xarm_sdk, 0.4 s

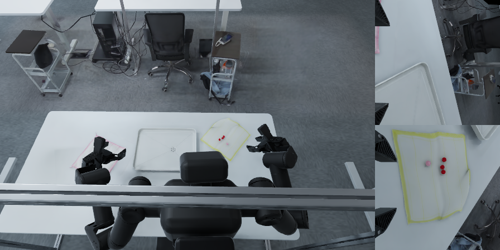R 429 -326 127, 51 36 -79, 65 -75 8, 70. L 378 446 165, 77 -28 -58, -36 -93 -3, 108. Camera -194 29 1246, 55 2 -83, 2 -100 -1
right.set_servo_cartesian([429.2, -325.9, 126.5, 174.3, -37.8, 44.3])
right.set_gripper_position(555)
left.set_servo_cartesian([377.6, 445.9, 165.3, -176.6, -54.7, -24.1])
left.set_gripper_position(850)

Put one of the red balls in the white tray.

right.set_servo_cartesian([440.9, -303.6, 117.9, 174.2, -35.2, 46.6])
right.set_gripper_position(554)
